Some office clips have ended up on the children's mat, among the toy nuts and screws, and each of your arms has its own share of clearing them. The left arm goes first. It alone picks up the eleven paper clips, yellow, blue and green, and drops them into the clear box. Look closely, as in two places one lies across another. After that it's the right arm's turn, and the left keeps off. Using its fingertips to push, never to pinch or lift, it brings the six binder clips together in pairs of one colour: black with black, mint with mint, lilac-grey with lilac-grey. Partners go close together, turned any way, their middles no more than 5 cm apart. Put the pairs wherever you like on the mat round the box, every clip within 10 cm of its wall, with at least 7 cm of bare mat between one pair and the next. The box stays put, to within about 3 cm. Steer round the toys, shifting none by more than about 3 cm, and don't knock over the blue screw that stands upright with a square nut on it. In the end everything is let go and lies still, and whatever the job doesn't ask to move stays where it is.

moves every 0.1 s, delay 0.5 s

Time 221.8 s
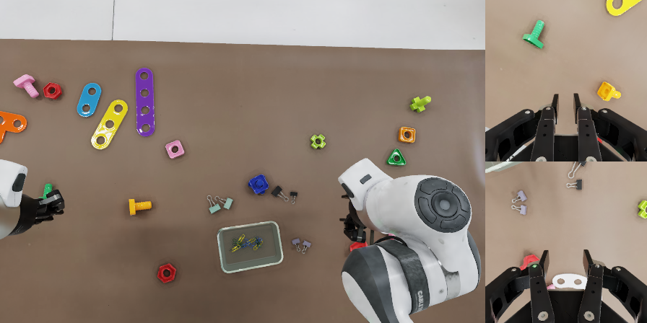C581 R571684252500600498520501598063e597580142 L401676248500600500585500552022e389582132

R520494499
R508497498
R504498497501499497500
R504498497501499497500
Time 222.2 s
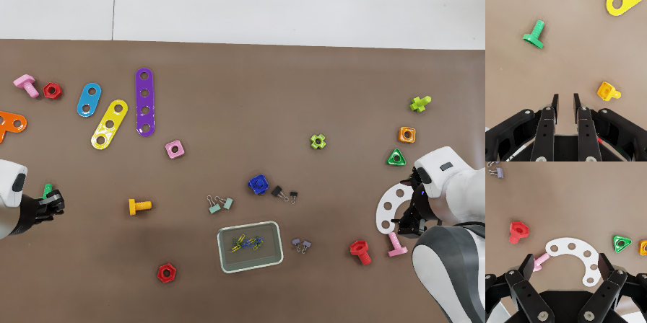C581 R595678255498600499534502594087e600579139 L401676248500600500585500552022e389582132

R504498497501499497500
R504498497501499497500
R503498497
R502498497
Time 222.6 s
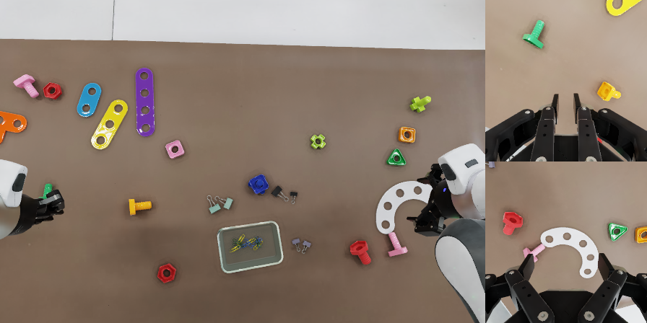C581 R599677255497600499535502594087e601579139 L401676248500600500585500552022e389582132

R502499497
R501501497
R501502497
R500502498
hold
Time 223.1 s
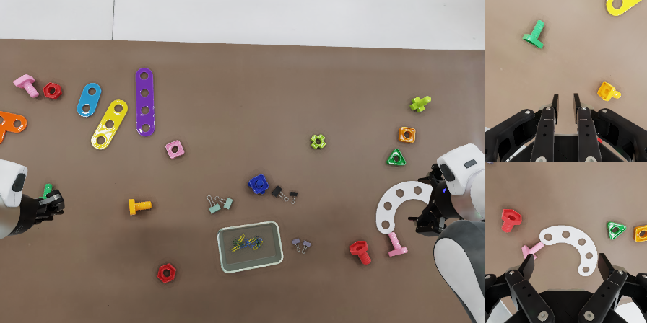C581 R600676255500600500534500594087e601579139 L401676248500600500585500552022e389582132

hold
hold
hold
hold
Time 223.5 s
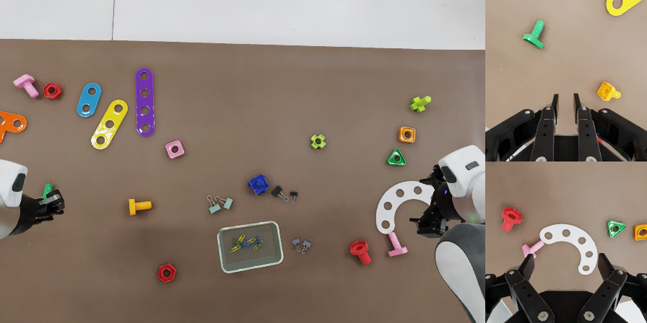C581 R601677254500600500534500594087e601579138 L401676248500600500585500552022e389582132

hold
hold
hold
hold
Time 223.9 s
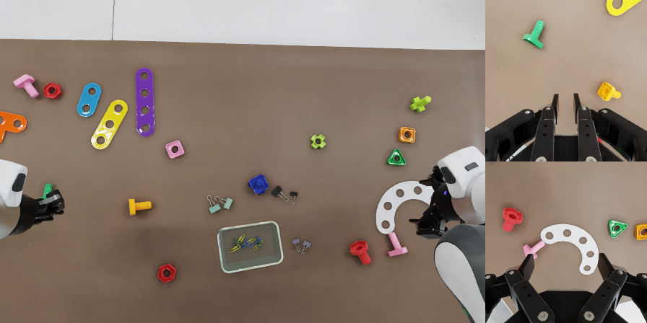C581 R600677254500600500535500594087e601579138 L401676248500600500585500552022e389582132

hold
hold
hold
hold
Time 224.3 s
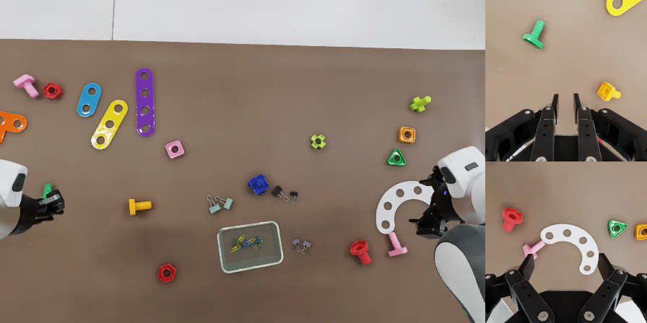C581 R600677254500600500535500594087e601579138 L401676248500600500585500552022e389582132

hold
hold
hold
hold
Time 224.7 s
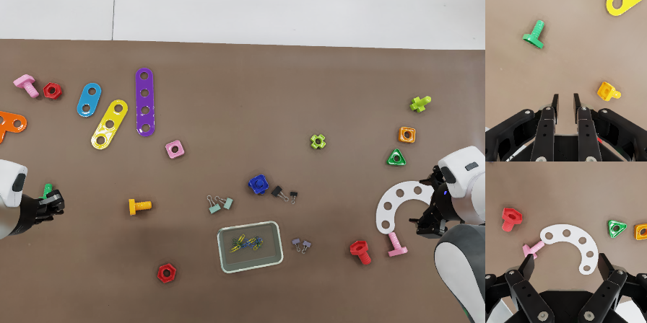C581 R600677254500600500535500594087e601579138 L401676248500600500585500552022e389582132

hold
hold
hold
hold
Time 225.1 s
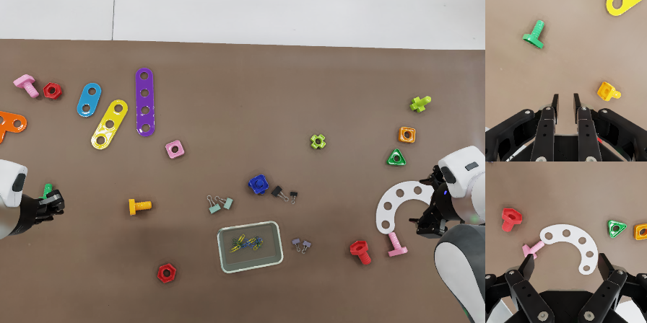C581 R600677254500600500535500594087e601579138 L401676248500600500585500552022e389582132

done
